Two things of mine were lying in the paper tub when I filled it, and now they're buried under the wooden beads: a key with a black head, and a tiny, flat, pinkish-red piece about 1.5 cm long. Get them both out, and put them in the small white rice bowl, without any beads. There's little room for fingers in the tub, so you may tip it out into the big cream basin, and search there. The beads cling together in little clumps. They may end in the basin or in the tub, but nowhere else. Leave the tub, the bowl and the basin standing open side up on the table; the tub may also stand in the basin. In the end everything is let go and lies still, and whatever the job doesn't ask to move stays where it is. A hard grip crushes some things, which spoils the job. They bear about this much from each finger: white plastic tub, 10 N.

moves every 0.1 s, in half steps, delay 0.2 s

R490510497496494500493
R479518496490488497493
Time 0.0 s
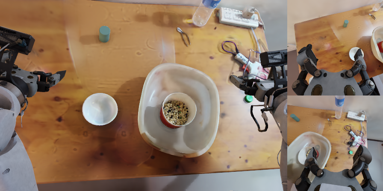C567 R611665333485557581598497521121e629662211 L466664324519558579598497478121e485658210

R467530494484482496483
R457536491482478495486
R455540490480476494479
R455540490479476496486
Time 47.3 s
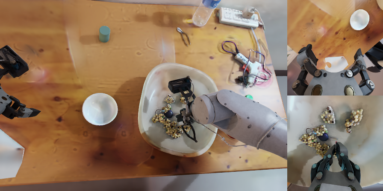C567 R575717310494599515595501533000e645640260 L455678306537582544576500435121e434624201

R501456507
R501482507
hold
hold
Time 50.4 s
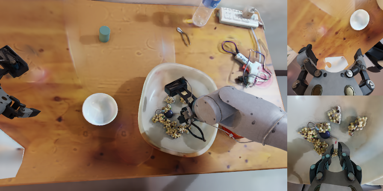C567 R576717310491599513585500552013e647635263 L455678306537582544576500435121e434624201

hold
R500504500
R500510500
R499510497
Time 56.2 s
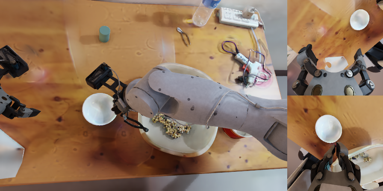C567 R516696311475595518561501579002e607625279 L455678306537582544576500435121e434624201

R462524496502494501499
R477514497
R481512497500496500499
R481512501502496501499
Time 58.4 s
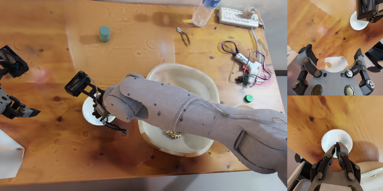C567 R502709312471594518555501584002e591628272 L455678306537582544576500435121e434624201

R499514497
R498516499
R498516499
R498514499
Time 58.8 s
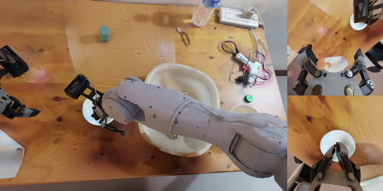C567 R502712311471594518555501584002e589629271 L455678306537582544576500435121e434624201

R498514499
R500516500
R498512499
R498506499500500500514
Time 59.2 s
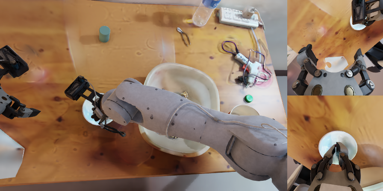C567 R501715311472594518555501584002e587630269 L455678306537582544576500435121e434624201

R498500499502500501512
R500500500500500500508
hold
hold
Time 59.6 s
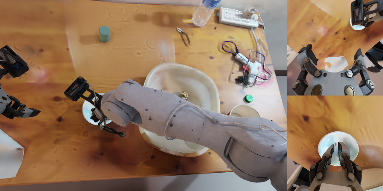C567 R501716311471594518555501584012e587630269 L455678306537582544576500435121e434624201

hold
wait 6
R500482500
R502466501
R503442504
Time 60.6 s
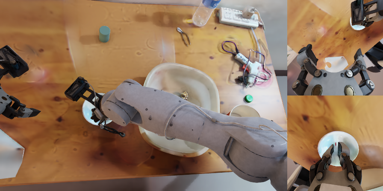C567 R501716311472594518555501584012e587630269 L455678306537582544576500435121e434624201

R505426507
R525438508502494501500
R552460509503488499500
R570474512500488496500
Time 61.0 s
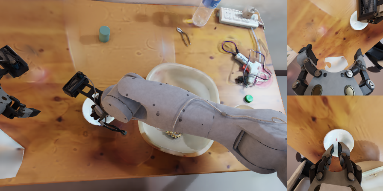C567 R501704310471594517554501584012e592627273 L455678306537582544576500435121e434624201

R569474511500488496500
R567472510500488496500e567498514
R567472510500486496500e565498509
R565474509499488497500
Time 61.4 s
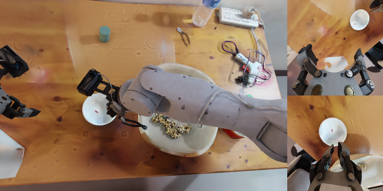C567 R515697311472595514544500590012e607624279 L455678306537582544576500435121e434624201

R567474510501488498500
R570480509501488498500
R571486510500488496500
R572496508498486495500
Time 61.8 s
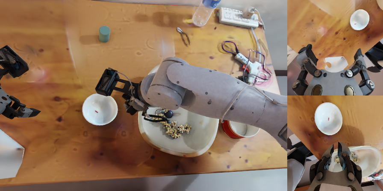C567 R525693311472596511536500593012e617623280 L455678306537582544576500435121e434624201

R571502507500486496500
R572516508500488496500
R571526507500488496500
R569532506500488496511
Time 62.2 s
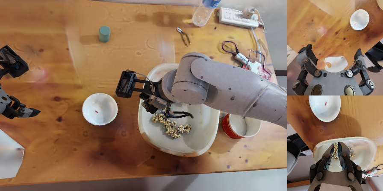C567 R540692312474596507524500597012e629621280 L455678306537582544576500435121e434624201

R566534503500488496511
R566536503497488496507
R566538503497488496500
R567538506500490496500
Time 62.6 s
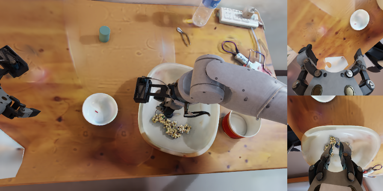C567 R551697312475597504515500599022e637621278 L455678306537582544576500435121e434624201

R566538503500490496500
R544524502500494496500
R538520501499496497500
R538522501499494497500
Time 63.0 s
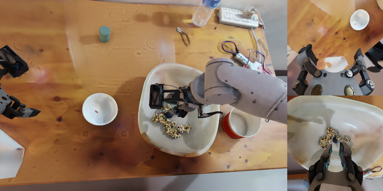C567 R562703313477597502506500600023e643621276 L455678306537582544576500435121e434624201

R543526504498494495500
R529518501
R519518503
R513520500
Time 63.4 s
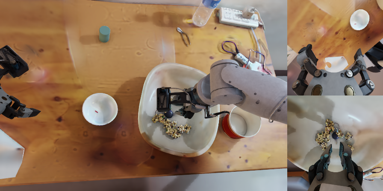C567 R569707313479598500501501600023e646621274 L455678306537582544576500435121e434624201

R514522498500498500500
R512520499
R513518500
R512518499
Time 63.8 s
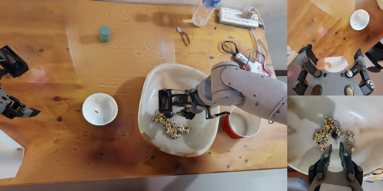C567 R570710313478598500500500600023e646621274 L455678306537582544576500435121e434624201

R512518499
R511514501499500497500
R509508500
R504506500
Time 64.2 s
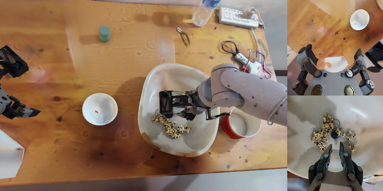C567 R571712313479598500500500600023e646622273 L455678306537582544576500435121e434624201

R503504499
R503504499
R503504499
hold
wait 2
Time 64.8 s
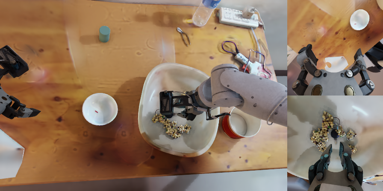C567 R572713313479598499500501600023e646622273 L455678306537582544576500435121e434624201

hold
R498506499
R496510498
R497508496
R498508499
R500512500
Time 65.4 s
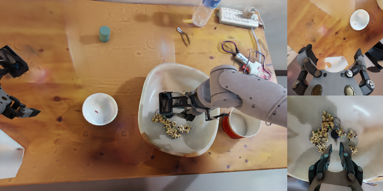C567 R572714313480598499500501600023e646623273 L455678306537582544576500435121e434624201

R500514500
R500514500
R498514499
R499514497
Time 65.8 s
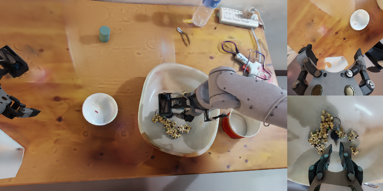C567 R572717313480598500500500600023e645624273 L455678306537582544576500435121e434624201

R499514497
R500512500
R500512500
R500514500
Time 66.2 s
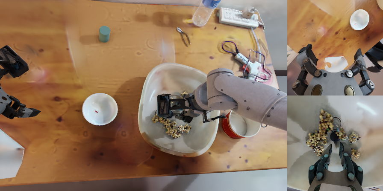C567 R572720313480598500500500600023e644625273 L455678306537582544576500435121e434624201

R499514497
R500500500
R500500500
hold
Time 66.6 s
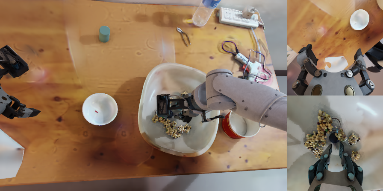C567 R571721314479598500500500600024e643625273 L455678306537582544576500435121e434624201

hold
R500500500
R501498498
R501498498500500500477
R500498500500500500477
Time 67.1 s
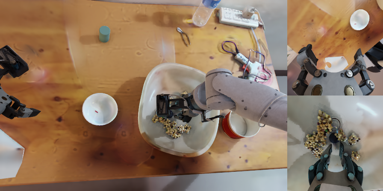C567 R571721314479598500500500600024e643625273 L455678306537582544576500435121e434624201

R502498501500500500488
R502500501500500500493
R502500501500500500493
R502498501500500500493
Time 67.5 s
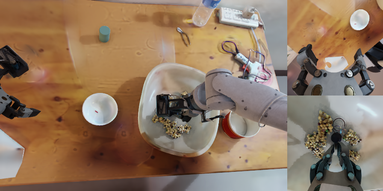C567 R571720314479598500500500600008e643625273 L455678306537582544576500435121e434624201

R502490501
R500484500
R497468501
R496454503
R495438504
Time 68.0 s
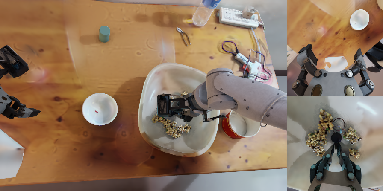C567 R572718313480598499500501600008e644624274 L455678306537582544576500435121e434624201

R497432505
R497456505
R497482505
hold
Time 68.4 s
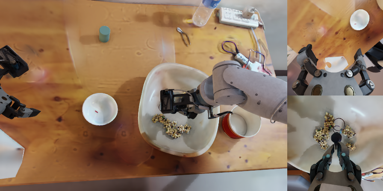C567 R571708313480598499500501600008e647620274 L455678306537582544576500435121e434624201

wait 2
R480476499
R463456497
R435430495503500504493
R422418493
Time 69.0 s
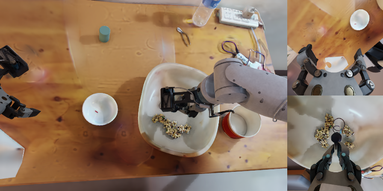C567 R569703313480598499501501600008e646618275 L455678306537582544576500435121e434624201

R421430492501500503493
R424450494
R451474495
R450482497
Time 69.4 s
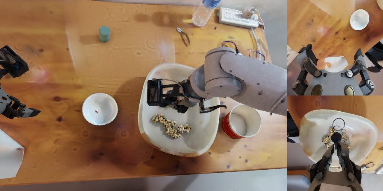C567 R555690312479598500502501600008e639616279 L455678306537582544576500435121e434624201

R444484496
R428486492502500501493
R428492492e439486518
R428500492500502500493e436486514
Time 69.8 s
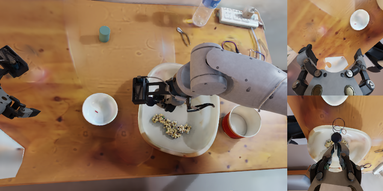C567 R544687311479598500503500600008e630615282 L455678306537582544576500435121e434624201

R431506494
R432514492
R431522489
R436532489500502500493
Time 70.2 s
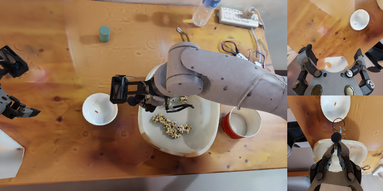C567 R532687310479598501504500600008e619614284 L455678306537582544576500435121e434624201

R438536490
R462524491
R468522492
R466526496
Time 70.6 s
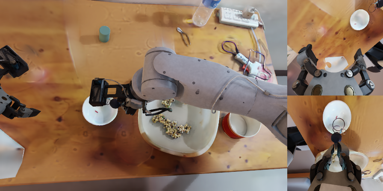C567 R521692309479598501505500600008e607616283 L455678306537582544576500435121e434624201

R464526490
R477516492
R482514495
R483514498
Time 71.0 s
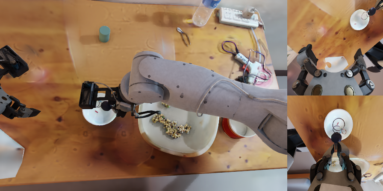C567 R515696308479598501505500600008e601618281 L455678306537582544576500435121e434624201

R480514494
R484512496
R487512495
R486512497
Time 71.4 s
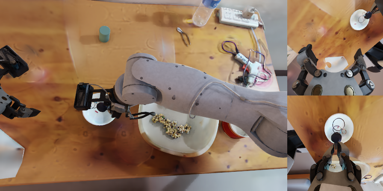C567 R511699307479598501505500600008e596619279 L455678306537582544576500435121e434624201

R486510497
R487510495500502500493
R493508496
R496504498
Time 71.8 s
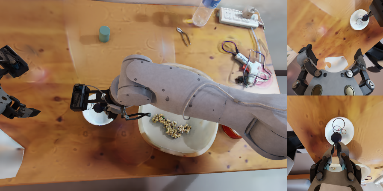C567 R509700307479598501506500600008e594619278 L455678306537582544576500435121e434624201

hold
hold
hold
hold
